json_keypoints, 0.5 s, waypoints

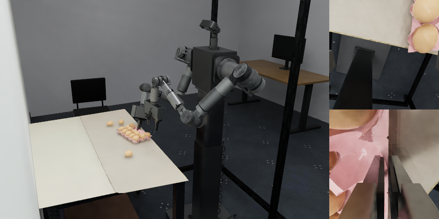R 453 -211 25, 30 27 -91, -89 -27 -38, 3. L 418 7 127, 4 -10 -99, 30 -95 10, 80. Camera 946 1676 876, -32 -88 -34, -94 34 0
{"right": {"points": [416.0, -243.2, 134.2, 462.7, -207.5, 28.9, 442.4, -213.6, 20.4]}, "left": {"points": [412.7, 18.6, 246.4, 432.6, -40.3, 132.3, 402.6, 54.3, 121.9]}}

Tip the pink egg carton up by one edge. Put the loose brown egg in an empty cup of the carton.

{"right": {"points": [414.8, -244.2, 133.6, 468.8, -206.6, 31.5, 435.1, -216.7, 17.0]}, "left": {"points": [411.8, 15.6, 248.3, 431.5, -44.1, 134.6, 401.8, 50.8, 123.6]}}
